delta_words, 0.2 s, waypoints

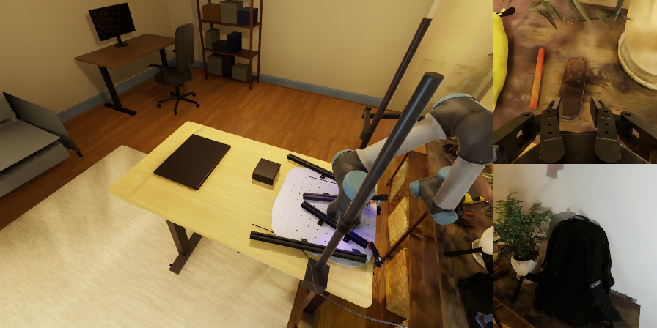R 1054 964 663, 55 82 -13, -25 1 -97, 35. Camera 1351, 0 69 72, 100 0 0

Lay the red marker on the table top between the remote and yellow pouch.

R left 11 up 7 away 12 cw 2 tipleft 5 open 1
